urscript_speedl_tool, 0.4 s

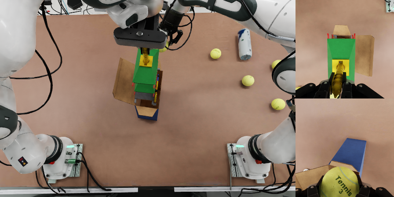R 53 700 532, -33 86 -38, 94 31 -13, 62. L -14 482 351, -1 100 -1, -99 0 13, 19. Camera 1039, -1 94 35, 100 1 0

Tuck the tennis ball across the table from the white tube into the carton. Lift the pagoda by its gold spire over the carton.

speedl(in_tool([0.001, 0.000, 0.001, 0.00, 0.00, 0.00]), a=5) # right
rq_move(190) # right
speedl(in_tool([0.000, 0.000, 0.000, 0.00, 0.00, 0.01]), a=5) # left
rq_move(255) # left
